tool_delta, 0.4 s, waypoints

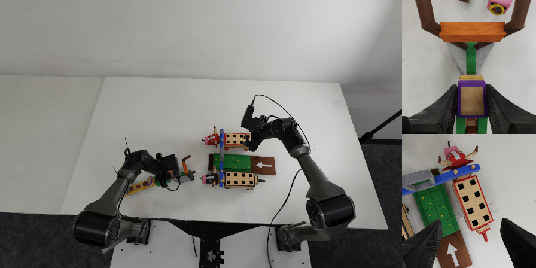R 185 786 426, -30 89 35, 38 -23 90, 70. L -137 898 302, 37 93 8, 25 -2 -97, 31. Camera 996, -1 88 48, 100 1 0

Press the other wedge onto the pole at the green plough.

R500500501500500499501 L498499497500500500469
